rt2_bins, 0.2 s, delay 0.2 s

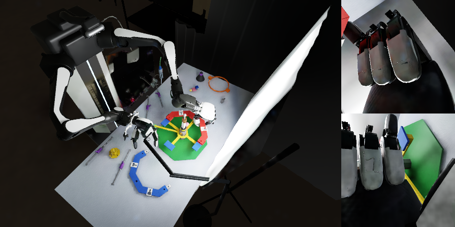R 444 -101 131, 64 -44 -64, -69 -68 -23, 90, tips 35 125 70, 36 9 77, 23 74 8, 39 72 -5, 53 72 -17. L 583 221 98, 36 -34 -87, 69 72 0, 30, tips 30 -100 72, 31 -44 74, 20 -74 9, 32 -73 -5, 47 -73 -20. Camera 792 -290 1024, -36 40 -84, 74 67 0

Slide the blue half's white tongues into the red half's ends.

0 131 106 118 131 141 119 0 128 128 128 128 128 128 128 128 128 128 128 128 128 128 128 128 128 128 128 128 128 255 128 128 128 128 128 128 128 128 128 128 128 128 128 128 128
